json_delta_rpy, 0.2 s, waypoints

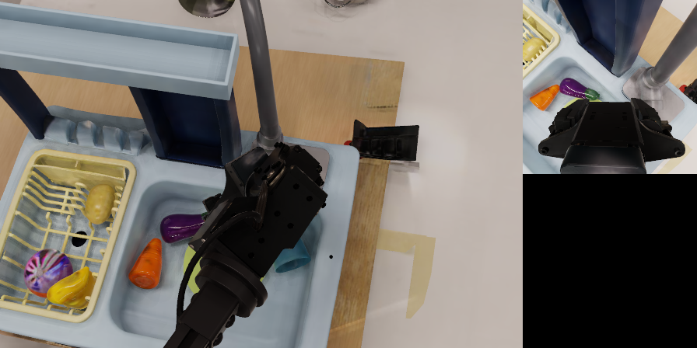R 258 -26 188, 24 28 -93, 72 -69 -2, 42. Camera 74 -84 783, 33 8 -94, 24 -97 0

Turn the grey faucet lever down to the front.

{"arm": {"position": {"x": -1.4, "y": 3.6, "z": -7.8}, "rotation": {"roll": -0.5, "pitch": -1.2, "yaw": 0.5}}}
